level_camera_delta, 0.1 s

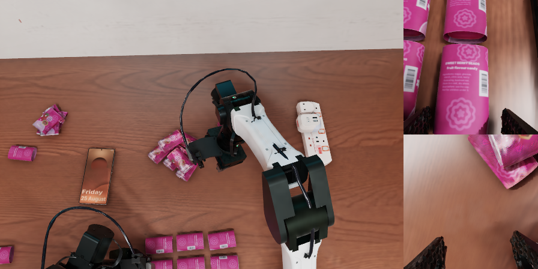R 47 846 313, -21 97 -14, -39 4 92, 54. L -132 900 42, 68 73 4, 8 -2 -100, 52. Camera 920, 0 91 42, 100 0 0

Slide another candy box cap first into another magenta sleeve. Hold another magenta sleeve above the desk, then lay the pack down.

R509494539511490485501 L500472514503495498509
